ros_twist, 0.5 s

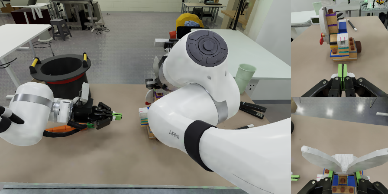R 424 -59 224, 70 10 -71, 15 -99 1, 38. L 388 105 102, 14 -95 -27, -99 -14 0, 0. Camera -64 7 562, 78 -1 -62, -1 -100 1

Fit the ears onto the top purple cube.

right_twist: {linear: {x: 0.000, y: 0.005, z: -0.008}, angular: {x: 0.01, y: 0.00, z: 0.00}}
right_gripper: {position: 0.000}
left_twist: {linear: {x: 0.000, y: 0.000, z: 0.000}, angular: {x: 0.00, y: 0.00, z: 0.00}}
left_gripper: {position: 0.000}
